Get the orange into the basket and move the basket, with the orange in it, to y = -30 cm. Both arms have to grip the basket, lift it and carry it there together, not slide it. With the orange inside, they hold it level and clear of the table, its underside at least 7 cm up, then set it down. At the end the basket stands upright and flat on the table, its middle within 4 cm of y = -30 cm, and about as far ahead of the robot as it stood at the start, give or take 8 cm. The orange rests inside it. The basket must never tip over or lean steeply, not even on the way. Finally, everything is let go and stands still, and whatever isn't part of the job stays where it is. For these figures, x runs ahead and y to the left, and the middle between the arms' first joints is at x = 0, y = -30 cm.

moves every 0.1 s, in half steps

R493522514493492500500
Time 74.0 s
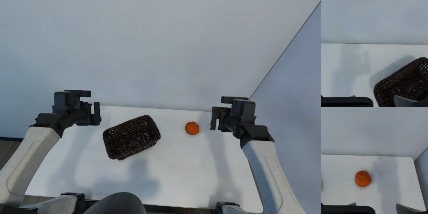C550 R571642348503564576600500496074 L421644353504567574600499496075

R485542526486486500500
R477564540477478499500
R472582544470474499500
R467584545470470499500
R464582543470468499500
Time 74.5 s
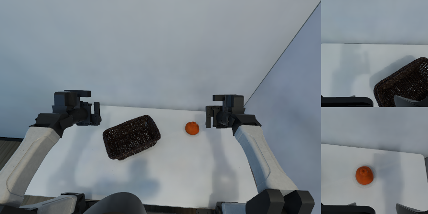C550 R568653356496575566600499506074 L421644353504567574600499496075

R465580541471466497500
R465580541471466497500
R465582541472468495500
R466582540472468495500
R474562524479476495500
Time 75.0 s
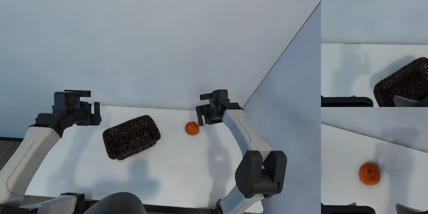C550 R563667365489585551597499523074 L421644353504567574600499496075

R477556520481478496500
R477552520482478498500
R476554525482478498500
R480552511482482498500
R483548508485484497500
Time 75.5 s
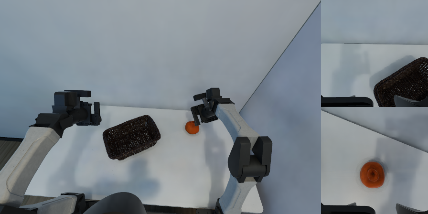C550 R561674370486590542595499533074 L421644353504567574600499496075

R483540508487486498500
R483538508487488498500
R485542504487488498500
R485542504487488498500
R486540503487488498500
